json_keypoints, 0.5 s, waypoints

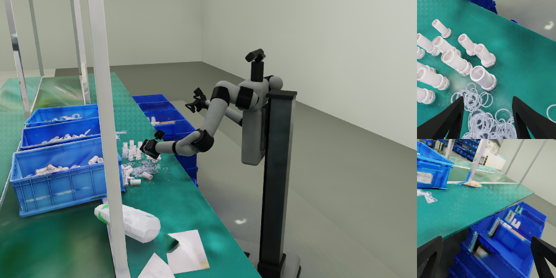R 561 -367 251, 97 -25 -1, -22 -88 42, 90. L 543 133 87, 27 -78 -56, -92 -4 -40, 48. Base. Camera -439 1703 833, 37 -86 -34, -92 -39 0
{"right": {"points": [444.2, -337.6, 251.9, 572.6, -318.7, 228.2, 548.4, -415.3, 273.8]}, "left": {"points": [510.6, 226.2, 155.1, 512.1, 131.4, 74.0, 574.8, 133.9, 101.0]}, "base": [0.0, 0.0, 0.000]}

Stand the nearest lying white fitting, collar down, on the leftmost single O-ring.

{"right": {"points": [444.2, -337.4, 251.7, 572.6, -318.6, 228.1, 548.5, -415.1, 273.5]}, "left": {"points": [498.9, 267.6, 187.1, 494.4, 203.9, 79.9, 544.8, 175.4, 116.6]}, "base": [-0.2, -0.1, 0.001]}
